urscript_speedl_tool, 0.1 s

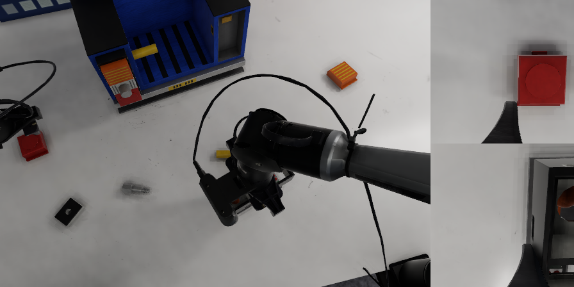R 65 611 157, 4 100 -2, -51 3 86, 52. L -379 597 255, -11 97 22, 91 1 42, 66. Camera 683, 0 93 37, 100 0 0

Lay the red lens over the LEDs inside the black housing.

speedl(in_tool([0.004, -0.002, 0.021, 0.00, 0.00, 0.00]), a=5) # right
rq_move(153) # right
speedl(in_tool([0.000, 0.000, 0.000, 0.00, 0.00, 0.00]), a=5) # left
rq_move(87) # left
